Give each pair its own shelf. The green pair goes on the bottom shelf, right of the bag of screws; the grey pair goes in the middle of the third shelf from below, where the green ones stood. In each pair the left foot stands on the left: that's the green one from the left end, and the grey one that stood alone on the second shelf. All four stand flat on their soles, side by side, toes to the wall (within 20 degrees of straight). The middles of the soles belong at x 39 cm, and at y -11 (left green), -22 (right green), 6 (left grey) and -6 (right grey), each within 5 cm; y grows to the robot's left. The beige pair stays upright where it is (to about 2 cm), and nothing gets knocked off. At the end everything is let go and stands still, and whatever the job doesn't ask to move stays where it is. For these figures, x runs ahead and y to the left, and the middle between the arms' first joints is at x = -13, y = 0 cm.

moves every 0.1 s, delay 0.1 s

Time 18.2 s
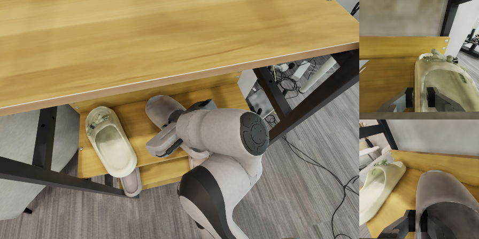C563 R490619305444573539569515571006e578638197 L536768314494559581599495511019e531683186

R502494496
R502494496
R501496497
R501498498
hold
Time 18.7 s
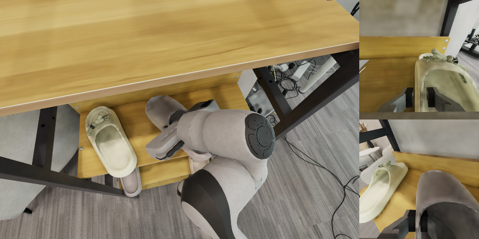C563 R491617303444573539569515571006e578638196 L536768314494559581599495511019e530683184

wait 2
R504501503501509499495 L501493488
R508503505500517500495 L502486475
R508504504501520500495 L501483464500500501500
R508505505501519500495 L499486464499500502500
R508504506501519499495 L498490467498501502500
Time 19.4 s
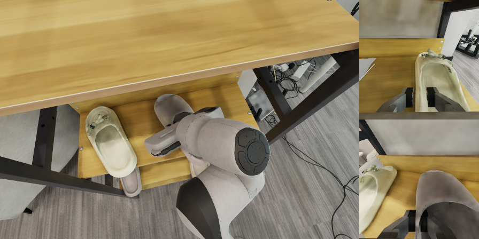C563 R494619305457573553586515549006e579638194 L537763302494560580599496511019e529677175

R508504506500519499495 L498491467498502502500
R508505505500518500495 L497491466498502502500
R508506505500517500495 L498491465498501502500
R505509504501510499495 L495489467497501501500
R501510503501503499495 L493487468497501501500
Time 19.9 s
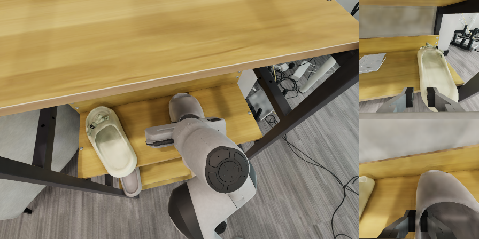C563 R498622308475574563597514522006e578638192 L536759285494563577600499508019e523669160

R500506501501500501526 L487484471496500501500
R501502501501500500526 L485482472496499501500
R500500500500500500522 L483480475495499500500
R500501500 L480479478494499499500
L478478480494499499500
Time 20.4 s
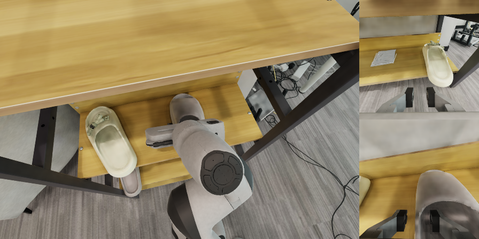C563 R498623309475573564597514522032e578638191 L528751272493570571600500509019e509659147

L479478480494499499500
R503490492 L480479478495498500500
R507480483 L481479478495498500500
R512474476 L481476480495499499500
R513477477 L481474481495499499500
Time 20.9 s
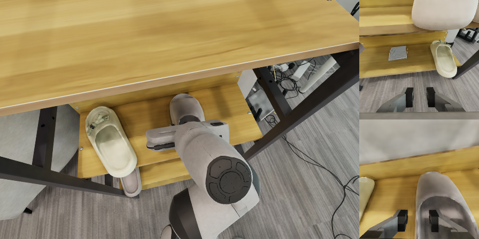C563 R501616302475573564597514521031e579638189 L518740262492577563599501512019e491652135

R518484484499499499500 L482473483496498499500
R523487486 L483472485498498500500
R529491487499500498500 L485470487498498500500
R530494487 L486470489
R530497490500500498500 L488467491499498499500
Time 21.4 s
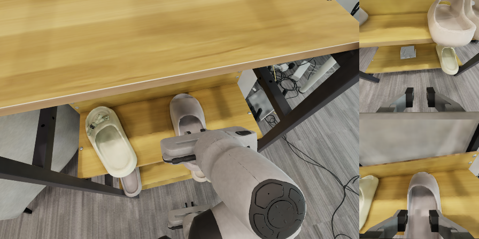C563 R512610295477574563597512521031e582639183 L510727255490580559599501515019e479655121

R531497491500499498500 L489467493
R531497490500499497500 L490466495500498500500
R531496489 L491466496501498500500
R530497489500500498500 L491466496502497500500
R531497490499500498500 L491466497
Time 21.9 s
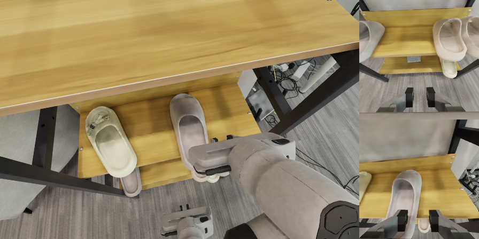C563 R530607289480574564597508521031e588641174 L504709252487580559598501520019e474663110

R531496490499500497500 L491467497501498500500
R531496490 L491466497501498500500e505510492
R531496490500500498500 L491465497501498501500
R531496490500500497500 L491466496501497500500
R531496491 L492467497
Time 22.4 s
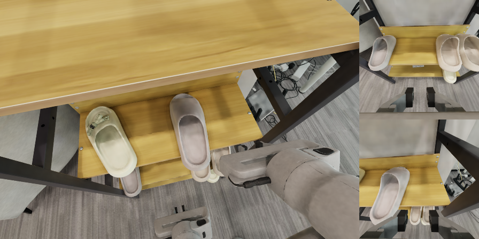C563 R547604284484576563598503520031e592643168 L499691251484578560597501525019e476667106

R531496490500500498500 L491466497501498500500
R532496490500500497500 L491466496502498500500
R531496490 L491466496502498501500
R517498495 L492467496501498500500
R505500499 L492466497501498500500
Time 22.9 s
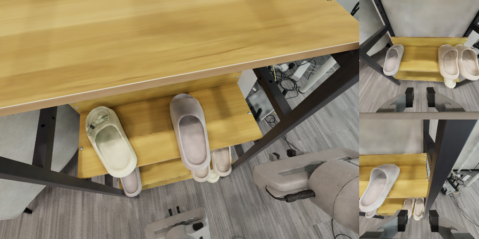C563 R562602279487576564598500520031e594644164 L494674250481577561596501529019e478668106

R497502501 L492466497501498500500
R498501501 L491467497501498500500
L492466497500498500500
L492466497501498500500
L492466497
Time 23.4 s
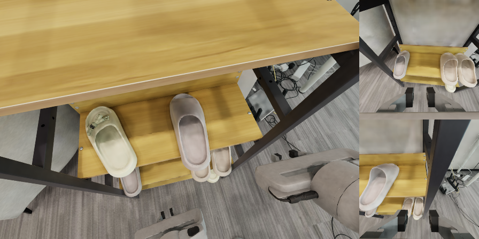C563 R561602279487576563598500520031e594645164 L489656249477576562594501533019e480666109

L492467497501498500500
L492466498
L493466499501498500500
L492466501
L493466502501499500500
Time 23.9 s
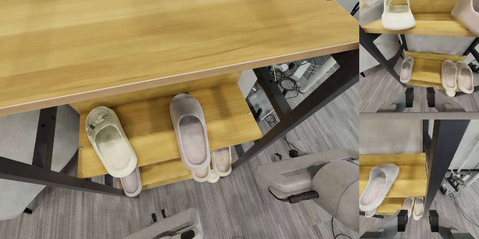C563 R561602279487576563598500520031e594645164 L484639248475574562593501537019e481661114

L493466505500499500507
L494466507500499500507
L495467510500499499512
L495468511500500500509
L495470515500500500512
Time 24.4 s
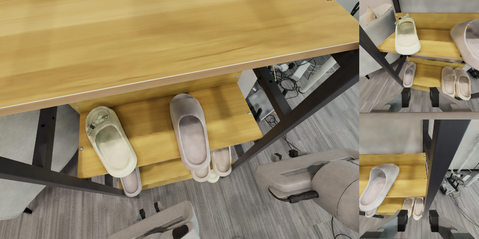C563 R561602279487576563598500520031e595645164 L481622253473574562592501539033e481654124

L494471517501500500508
L492476522502499501509
L491481525503498503505
L490488528504497504500
L489492529504497504500
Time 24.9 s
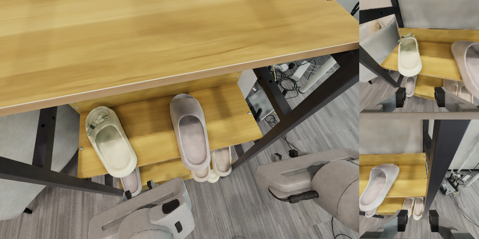C563 R561602279487576563598500520031e595645164 L476612264469571563591502542044e481647135

L487496529504497504500
L487498530505497504500
L489499527505497503500
L491499522504497503500
L493499516503498503500
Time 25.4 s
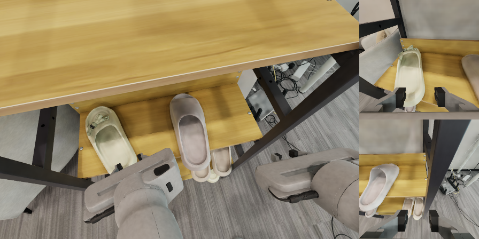C563 R561602279487576563598500520031e595645164 L468611281459563566587506548044e482644145

L498498509
L498498507502499501500
L497498507
L498499510502499501500
L498499508
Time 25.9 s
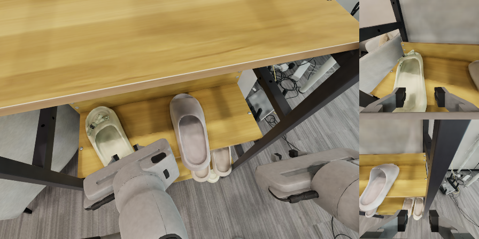C563 R561602279487576563598500520031e595645164 L465612286456561566586507550044e482643149

L499498506502499501500
L499498505
L499498506502499501500
L499498506
L500498503
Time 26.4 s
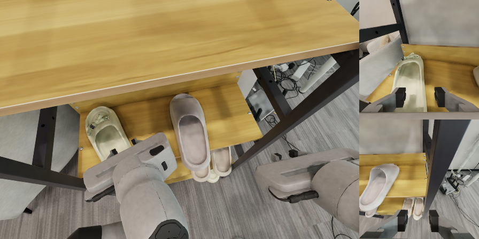C563 R561602279487576563598500520031e595645164 L463612289454558567585507552044e482642151

L502498501
L502498499
L502498499
L501499499
L501499499
L502499499
L502498499
L502498499
L502498499
L502499499
L502499499
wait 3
L495507508
L488516518
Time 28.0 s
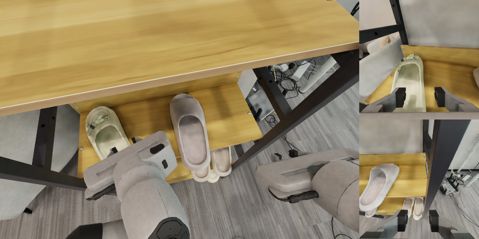C563 R561602279487576563598500520031e595645164 L464612290454558567585507552044e481642152

L483521525
L484519524
L490513516
L493510512
L493509511
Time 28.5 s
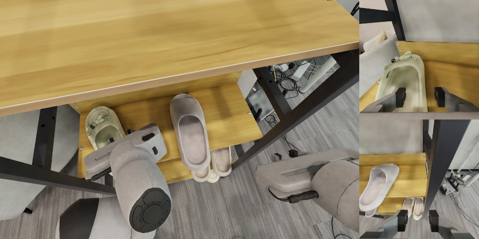C563 R561602279487576563598500520031e595645164 L457621300454558567585507552044e479641157

L492509511
L495505507501500501460
L498501502501500501460
L501499499500500500473
L500500499500500500494
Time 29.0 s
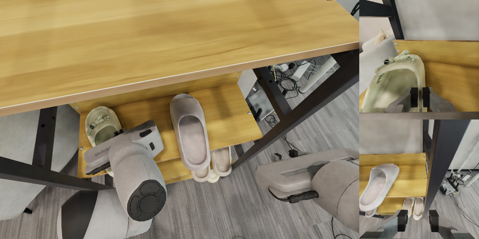C563 R561602279487576563598500520031e595645164 L454623303454558567585507552006e478640158

L500500500500500500494
L500500500500500500495
L502494499
L504489497
L509483493
L512482490
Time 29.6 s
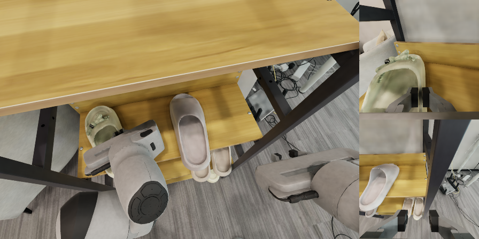C563 R561602279487576563598500520031e595645164 L456620302454558568585507552006e478640158

L508489493
L502497497
L498502501
hold
hold
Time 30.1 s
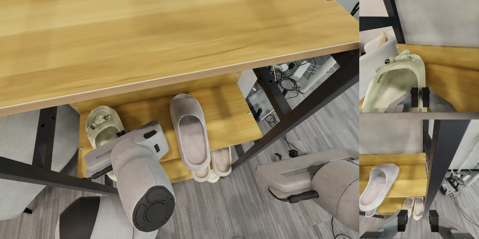C563 R561602279487576563598500520031e595645164 L458617300454558567585507552006e479641158

hold
hold
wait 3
L508499487500502500495
L515499474500504500495
L519500466500504500495
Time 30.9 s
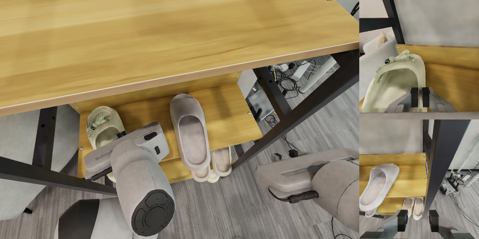C563 R561602279487576563598500520031e595645164 L461616295456558569587507549006e480642154

L517502468500504500495
L516503473500504500495
L515502473500504500495
L517501470499504500495
L517502470498505499495
